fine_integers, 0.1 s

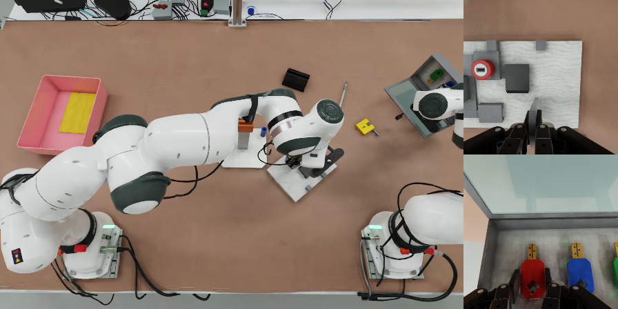R 430 -769 192, 39 -73 -56, 88 47 1, 34. L 234 -201 103, -1 1 -100, -63 77 1, 8. Camera -96 30 1036, 36 0 -93, 0 -100 0
43034,-76932,19155,11485,19067,-6068,3434,23415,-20114,10263,10529,-29528,-176,827

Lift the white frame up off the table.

43056,-77037,18942,11408,19156,-6079,4552,23415,-20114,10263,10529,-29528,-176,0
